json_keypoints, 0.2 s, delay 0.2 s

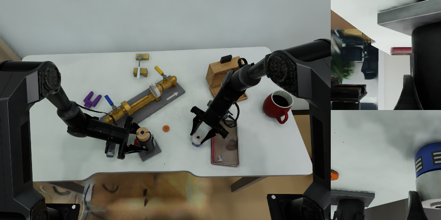R 253 -101 53, -42 46 -78, -73 -69 -1, 40. L 236 86 60, -13 -88 -46, 99 -13 -1, 50. Camera -10 0 728, 48 2 -87, -3 -100 -3
{"right": {"points": [303.0, -156.3, 146.8, 274.7, -80.6, 53.1, 231.0, -121.9, 52.2]}, "left": {"points": [250.8, 191.1, 115.4, 270.3, 80.9, 59.7, 201.0, 90.3, 60.6]}}

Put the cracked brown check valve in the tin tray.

{"right": {"points": [305.9, -160.2, 163.3, 284.1, -78.6, 69.6, 227.7, -131.8, 68.6]}, "left": {"points": [250.7, 191.1, 115.4, 250.3, 83.7, 60.0, 221.0, 87.6, 60.4]}}
